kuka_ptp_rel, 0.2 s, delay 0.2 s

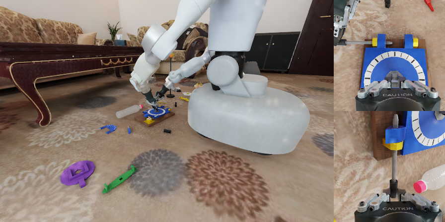R joints -33 71 -28 53 -89 13 -12, 563 -64 45, 53 37 -76, 17 84 52, 16. L joints 21 -66 37 -54 6 3 55, 440 61 59, -9 -45 -89, -98 19 0, 14. Camera -126 840 474, 47 -78 -41, -86 -52 0

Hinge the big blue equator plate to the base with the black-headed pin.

R: PTP_REL {A1 -0.48, A2 -0.36, A3 0.00, A4 0.92, A5 0.01, A6 -0.23, A7 -0.38}
R: GRIP(0.0)
L: GRIP(0.0)
